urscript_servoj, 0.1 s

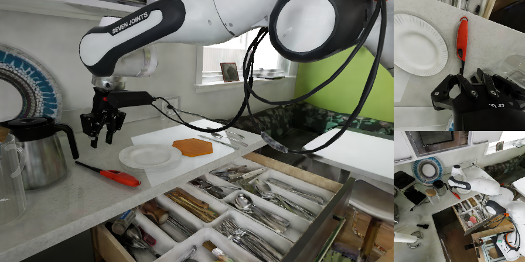R joints 36 46 -11 -66 14 123 -5, 700 403 113, 11 16 -98, -45 89 9, 49. Camera -12 527 379, 80 -52 -31, -53 -85 4
servoj([0.6236, 0.7997, -0.1919, -1.1600, 0.2524, 2.1384, -0.0897])
rq_move(115)

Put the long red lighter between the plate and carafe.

servoj([0.6576, 0.6501, -0.2179, -1.3343, 0.2179, 2.1417, -0.0852])
rq_move(88)
